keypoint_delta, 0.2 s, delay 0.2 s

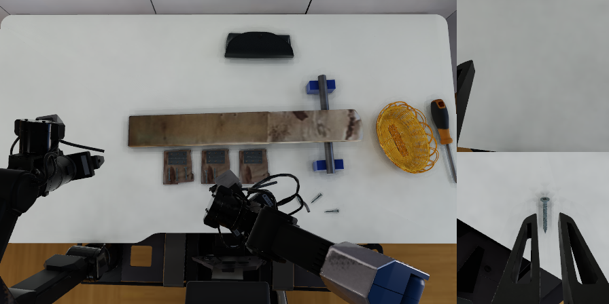R 36 779 -15, -11 98 17, 80 -1 59, 15. L -324 720 79, -4 97 25, 98 0 18, 94. Camera 840, 0 99 14, 100 0 0

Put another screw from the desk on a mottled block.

R513500490492499495496499504 L500500500504500501496500499
